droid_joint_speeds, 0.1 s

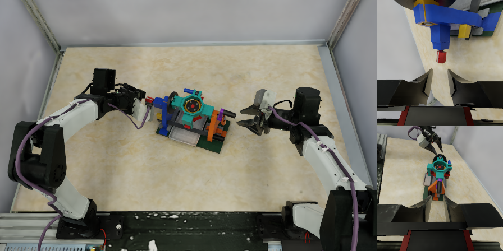R joints 1 66 37 -2 -64 -43, 288 -161 184, 36 91 -23, 93 -31 22, 32. L joints -10 95 58 -12 29 98, 420 176 103, 47 -59 -66, -68 24 -69, 41. Camera -167 -35 953, 49 4 -87, 1 -100 -4

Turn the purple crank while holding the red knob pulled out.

[-0.01, 0.01, 0.01, 0.00, -0.02, 0.01, 0.63, 0.05, -0.07, 0.02, -0.09, 0.04, 0.03, 0.51]
